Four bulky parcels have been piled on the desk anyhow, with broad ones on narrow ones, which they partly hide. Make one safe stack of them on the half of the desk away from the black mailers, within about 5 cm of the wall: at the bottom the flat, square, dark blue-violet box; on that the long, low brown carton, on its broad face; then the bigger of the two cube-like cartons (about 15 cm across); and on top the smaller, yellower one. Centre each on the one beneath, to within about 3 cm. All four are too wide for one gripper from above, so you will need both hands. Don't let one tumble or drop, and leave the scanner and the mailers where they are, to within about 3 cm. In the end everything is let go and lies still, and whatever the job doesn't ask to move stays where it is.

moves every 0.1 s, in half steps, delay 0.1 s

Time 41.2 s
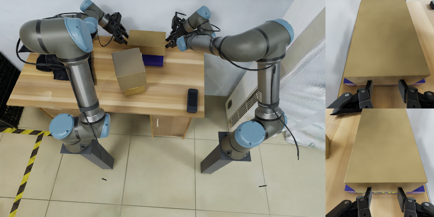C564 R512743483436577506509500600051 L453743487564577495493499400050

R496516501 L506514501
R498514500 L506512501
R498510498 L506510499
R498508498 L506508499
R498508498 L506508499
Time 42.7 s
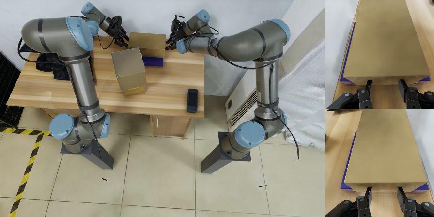C564 R512748483436577506509500600051 L453749487564577495493499400050

R502504500 L500500500
R504502499 L498500500
R504502499 L496500501
R504502499
hold
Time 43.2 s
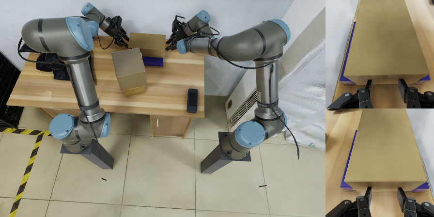C564 R513749483436576506509500600051 L452749487564577495492499400050

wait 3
R510496500 L490494502
R518490499 L482490503
R520482499 L478482504
R516476497 L482474503
R510472500 L488470502
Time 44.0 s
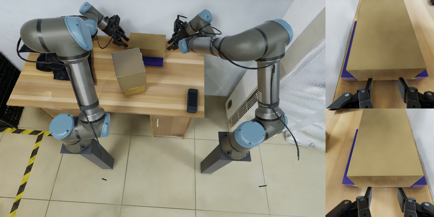C564 R516747483436576506509500600051 L450747488564576494492499400050

R510472500 L490470502
R508470501 L492470501
R508470501 L490470502
R506468501 L490468502
R506470501 L490468502
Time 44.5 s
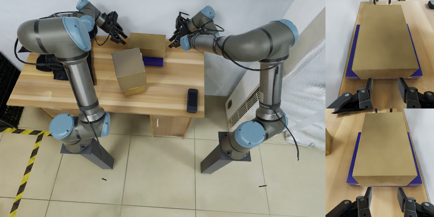C564 R518742482436577506509500600051 L448742488564576494492499400050

R506468499 L490468502
R506470501 L492470501
R506468501 L492470501
R508470501 L492470501
R506478499 L492478501
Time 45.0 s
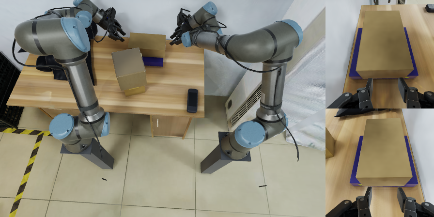C564 R519735482436577506509500600051 L446735488564576494492499400050

R502488502 L496488503
R498496502 L498496500
R498496502 L500496500
hold
hold
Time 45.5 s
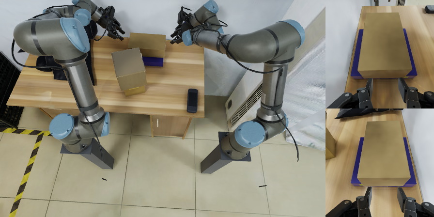C564 R520733482436576506509500600051 L445733488564576495492499400050

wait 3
L497492496
L487474484500498500500
L475448462500494500500
L461424438500490500500
L457406414500488500500
L453396392500486500500
L454394374500484500500
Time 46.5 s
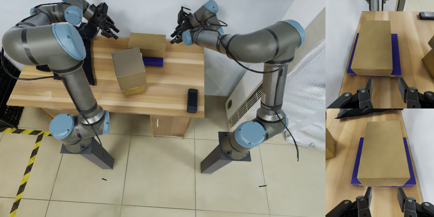C564 R520733482436576506509500600050 L439719476564576498498499400050

L460402359500484500500
L468414349500482500500
L480432345502482500500
L488450346500482500500
L499468352500482500500
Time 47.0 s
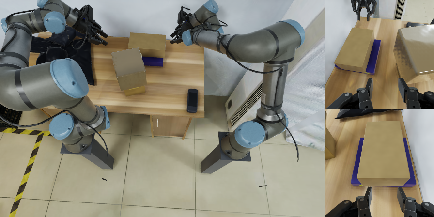C564 R520733482436576506509500600050 L431699443564577507512500401050

L507486363500484500500
L511500376500484500500
L513510398500486500500
L514516418500488500500
L512516441500492500500
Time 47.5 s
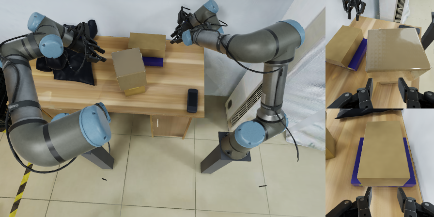C564 R520733482436576506509500600050 L433697415562577515524500403050

L508512464
L502506486
L499502496
hold
hold
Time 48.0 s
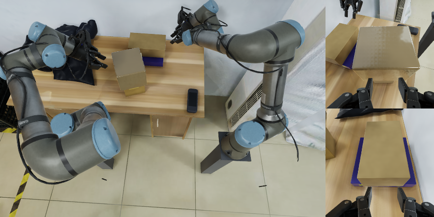C564 R520733482436576506509500600050 L434699408562577517526500404050

hold
R470476469500492500500
R402422389500478500500
R333358281500460500500
R372388323500470500500
R387386292500466500500
